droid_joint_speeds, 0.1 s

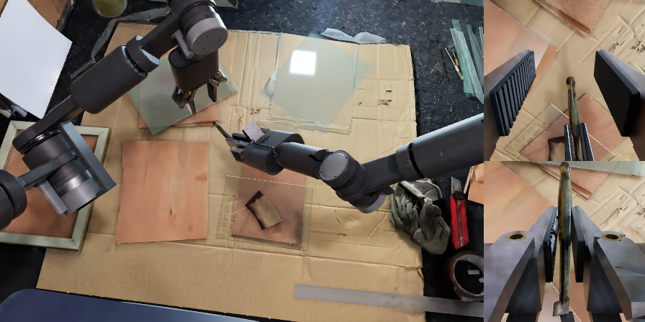R joints -4 82 132 98 1 -33 -69, 506 32 123, 45 54 -71, 76 -64 0, 10. L joints -142 -106 138 -74 -26 116 -100, 564 111 165, 10 2 -100, 69 -72 5, 45. Camera 49 -49 975, 43 6 -90, 14 -99 0

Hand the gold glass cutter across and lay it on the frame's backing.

[0.00, 0.00, 0.00, 0.00, 0.00, 0.00, 0.00, 1.00, -0.16, 0.13, 0.26, 0.07, -0.38, -0.15, -0.28, 0.38]
